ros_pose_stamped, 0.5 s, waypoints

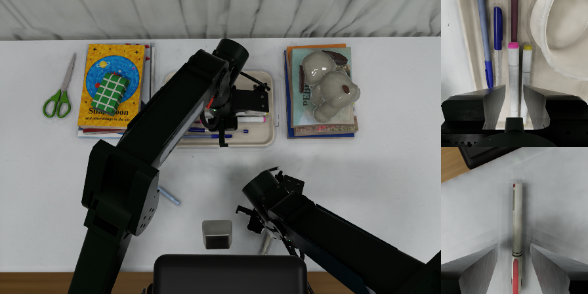R 201 -94 16, -1 -1 -100, 34 94 -1, 36. L 440 14 32, 2 -14 -99, 100 5 1, 25. Camera 156 9 843, 26 2 -97, 2 -100 -1
right_pose: {position: {x: 0.2014, y: -0.0936, z: 0.0162}, orientation: {x: -0.172, y: -0.985, z: 0.005, w: 0.006}}
right_gripper: {position: 0.0361}
left_pose: {position: {x: 0.4404, y: 0.0142, z: 0.0316}, orientation: {x: 0.689, y: 0.721, z: -0.044, w: 0.056}}
left_gripper: {position: 0.0251}

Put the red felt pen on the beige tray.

right_pose: {position: {x: 0.2012, y: -0.0938, z: 0.0125}, orientation: {x: -0.172, y: -0.985, z: 0.006, w: 0.007}}
right_gripper: {position: 0.0371}
left_pose: {position: {x: 0.4357, y: 0.0101, z: 0.0264}, orientation: {x: 0.688, y: 0.722, z: -0.058, w: 0.055}}
left_gripper: {position: 0.0257}
